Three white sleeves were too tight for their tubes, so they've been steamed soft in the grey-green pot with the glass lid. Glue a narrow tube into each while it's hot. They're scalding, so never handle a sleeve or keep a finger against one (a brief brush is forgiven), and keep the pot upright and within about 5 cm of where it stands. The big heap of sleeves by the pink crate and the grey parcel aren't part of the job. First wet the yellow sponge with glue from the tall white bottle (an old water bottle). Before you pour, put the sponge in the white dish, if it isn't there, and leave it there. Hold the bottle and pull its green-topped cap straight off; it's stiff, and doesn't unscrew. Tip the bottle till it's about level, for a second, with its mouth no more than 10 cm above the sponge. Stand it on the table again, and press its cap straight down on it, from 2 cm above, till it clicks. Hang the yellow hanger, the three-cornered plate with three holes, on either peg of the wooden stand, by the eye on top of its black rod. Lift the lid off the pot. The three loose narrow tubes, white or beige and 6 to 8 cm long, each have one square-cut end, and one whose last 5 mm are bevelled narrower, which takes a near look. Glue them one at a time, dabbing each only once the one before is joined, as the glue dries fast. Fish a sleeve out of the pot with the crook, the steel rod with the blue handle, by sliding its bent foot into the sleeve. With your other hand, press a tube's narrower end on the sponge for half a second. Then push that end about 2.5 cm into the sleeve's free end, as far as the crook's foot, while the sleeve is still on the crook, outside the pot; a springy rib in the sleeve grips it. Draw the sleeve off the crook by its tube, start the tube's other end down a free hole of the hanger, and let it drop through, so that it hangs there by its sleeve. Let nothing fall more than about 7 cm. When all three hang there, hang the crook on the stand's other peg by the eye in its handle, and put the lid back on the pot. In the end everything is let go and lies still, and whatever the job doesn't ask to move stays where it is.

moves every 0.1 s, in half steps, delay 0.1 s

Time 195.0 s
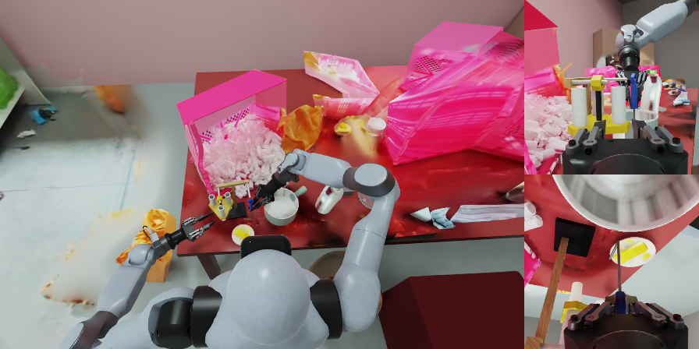C555 R489775390437569464550501414015e589678363 L451769379584503553553501415038e378734260

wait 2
R497498506
R496498513498502500490
R496498517
R498500518
R497500523
R497500523
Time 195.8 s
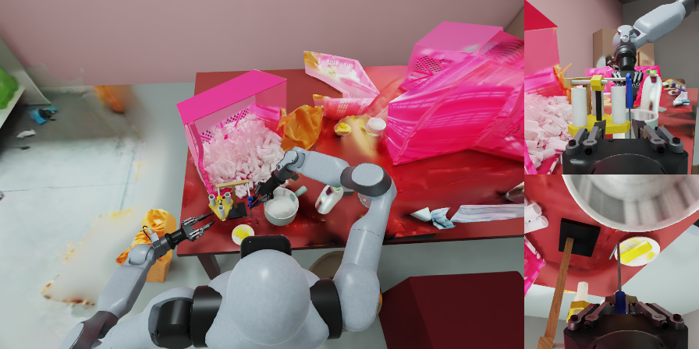C555 R488774393437569464550500413015e587680364 L451769379584503553553501415038e378734260

R497500521
R496500517
R496500515
R498498514
R498498514
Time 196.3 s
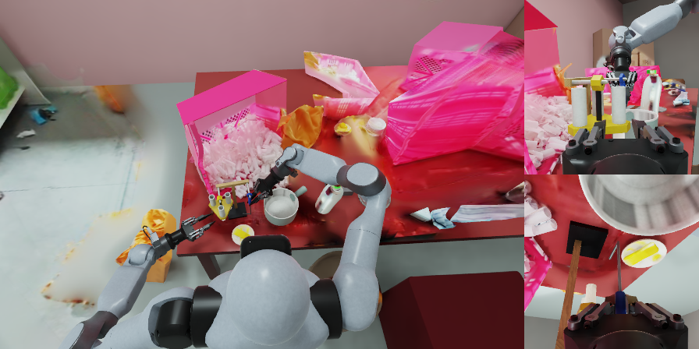C555 R487775397437569464550500413015e584681366 L451769379584503553553501415038e378734260

R496500515
R497500510
R499498504
hold
hold
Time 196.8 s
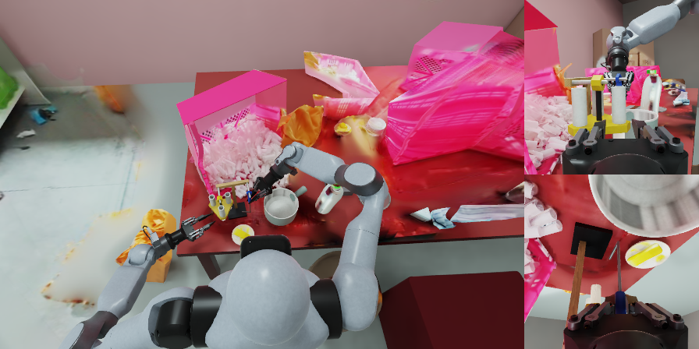C555 R487775399437569464550501413015e583682366 L451769379584503553553501415038e378734260

hold
R500500500500500500519
R500500500500500500519
R500500500502500500516
R500500500502500500505
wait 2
